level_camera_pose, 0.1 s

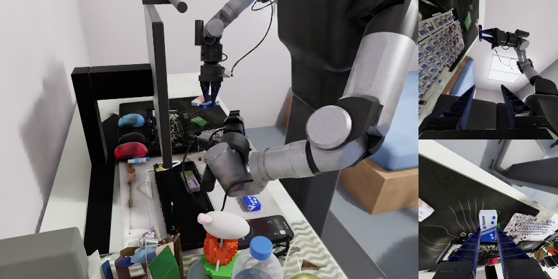R 9 507 1146, 3 95 -30, 65 -24 -72, 35. L 97 438 845, 13 4 99, -18 -98 6, 63. Camera 574, 1 51 86, 100 -1 0
R502627537503595470565476428035 L524609461513504599482402506063

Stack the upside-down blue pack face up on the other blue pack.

R504624531507591459559463428000
